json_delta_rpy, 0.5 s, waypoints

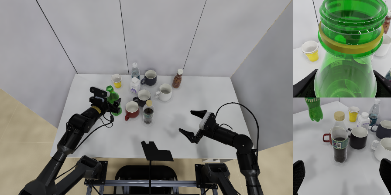R 172 -142 287, 52 75 -42, 82 -57 1, 99. L 275 202 286, 80 -32 -51, -37 -93 0, 61. Camera -90 47 921, 51 -1 -86, 3 -100 3

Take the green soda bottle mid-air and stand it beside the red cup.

{"right": {"position": {"x": 0.5, "y": -0.3, "z": 0.8}, "rotation": {"roll": 0.1, "pitch": 0.0, "yaw": 0.4}, "grip": 1.00}, "left": {"position": {"x": 42.4, "y": 79.2, "z": -65.3}, "rotation": {"roll": 0.4, "pitch": 0.5, "yaw": 17.0}, "grip": 0.20}}
